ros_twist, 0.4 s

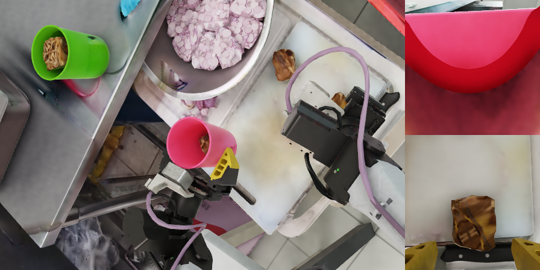R 286 -31 77, 37 22 -90, 51 -86 0, 63. L 319 192 163, 73 -67 -16, -67 -74 2, 77. Camera 212 -288 960, 14 52 -85, -31 -79 -53

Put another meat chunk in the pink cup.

right_twist: {linear: {x: 0.009, y: 0.006, z: -0.082}, angular: {x: -0.04, y: 0.05, z: 0.00}}
right_gripper: {position: 0.064}
left_twist: {linear: {x: 0.000, y: 0.000, z: 0.000}, angular: {x: 0.00, y: 0.00, z: 0.00}}
left_gripper: {position: 0.036}
